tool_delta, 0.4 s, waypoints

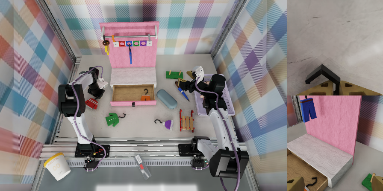R 213 653 489, -64 18 75, 76 0 65, 61. L -321 924 521, -4 100 2, 87 4 -48, 5. Camera 954, 0 87 50, 100 1 0

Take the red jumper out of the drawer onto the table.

R500500500500500500499 L498500512499494498495
